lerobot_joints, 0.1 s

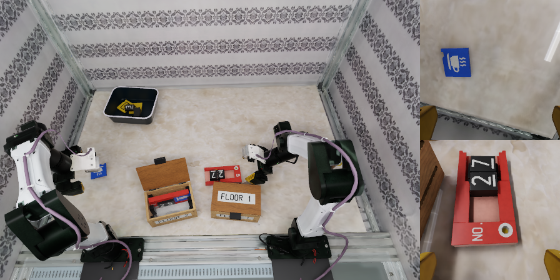R joints 5 98 50 -37 -49 -86, 272 -159 51, 0 76 -65, 100 3 4, 82. L joints 32 76 67 -77 10 110, 206 402 157, 15 -9 -98, -97 -23 -13, 90. Camera -167 -41 893, 56 2 -83, -1 -100 -3
{"right_j1.pos": 4.5, "right_j2.pos": 98.4, "right_j3.pos": 50.0, "right_j4.pos": -36.7, "right_j5.pos": -49.5, "right_j6.pos": -85.8, "right_grip.pos": 88, "left_j1.pos": 31.6, "left_j2.pos": 75.7, "left_j3.pos": 67.5, "left_j4.pos": -76.9, "left_j5.pos": 9.9, "left_j6.pos": 109.8, "left_grip.pos": 96}

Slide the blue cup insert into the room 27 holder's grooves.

{"right_j1.pos": 5.0, "right_j2.pos": 100.0, "right_j3.pos": 50.1, "right_j4.pos": -37.6, "right_j5.pos": -50.2, "right_j6.pos": -85.7, "right_grip.pos": 88, "left_j1.pos": 33.3, "left_j2.pos": 82.9, "left_j3.pos": 71.9, "left_j4.pos": -73.5, "left_j5.pos": 11.7, "left_j6.pos": 111.4, "left_grip.pos": 96}
